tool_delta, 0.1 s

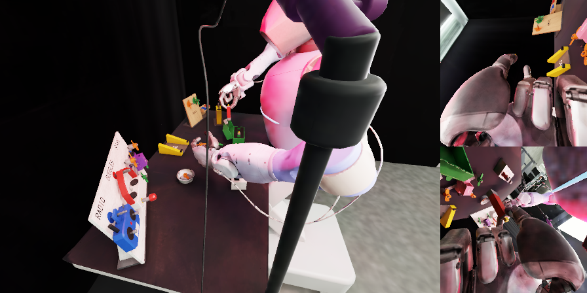R 43 371 914, 2 67 -74, 100 -2 1, 13, tips -47 -78 196, -45 -100 196, -28 -75 101, -8 -76 93, 11 -84 84. L -72 407 688, -7 -11 99, -73 68 2, 27, tips -48 77 195, -46 112 194, -28 79 96, -7 80 91, 13 87 82. Camera 597, 0 55 83, 100 0 0

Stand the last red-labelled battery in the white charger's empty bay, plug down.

R492491502501493503493t500501500i500500500m500500500 L497501501500496497503t500500500i500499500
